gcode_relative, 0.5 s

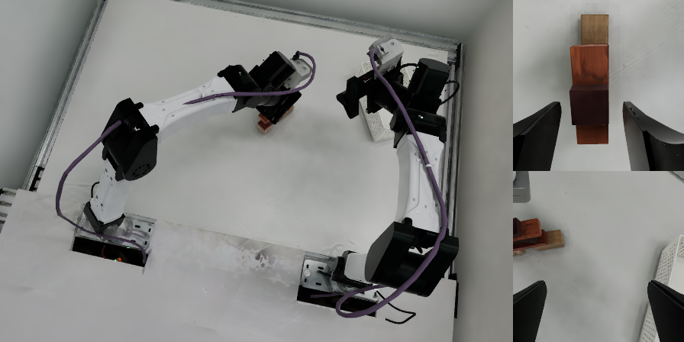R 423 -229 234, 62 61 -48, 69 -72 -2, 86. L 394 -44 104, 44 -31 -85, -58 -82 0, 50. Camera -31 -84 998, 26 5 -96, 21 -98 0

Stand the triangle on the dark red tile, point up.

T1 G91 G1 X0.0 Y0.0 Z0.0 A0.0 B0.0 C0.0 S86.2
T2 G91 G1 X-0.9 Y0.6 Z39.8 A0.2 B0.1 C0.0 S51.2
